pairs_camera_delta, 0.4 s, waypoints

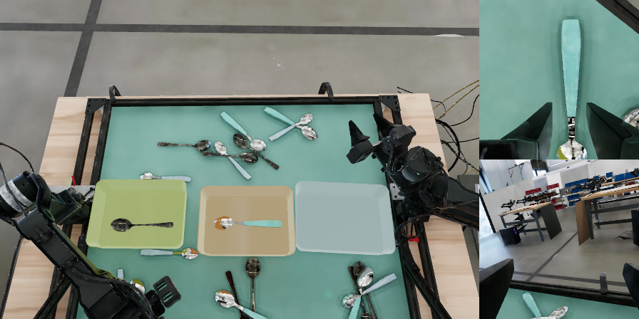R 320 -97 938, -43 -82 38, 88 -28 39, 80. L -215 370 868, 9 50 86, -81 54 -22, 25. Camera 1016, -2 -42 -91

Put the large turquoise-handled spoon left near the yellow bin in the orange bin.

R: position x=+0 y=+0 z=+0 | L: position x=-4 y=+24 z=+49 rotation rx=+0.1 ry=-0.3 rz=-0.8 grip=+10
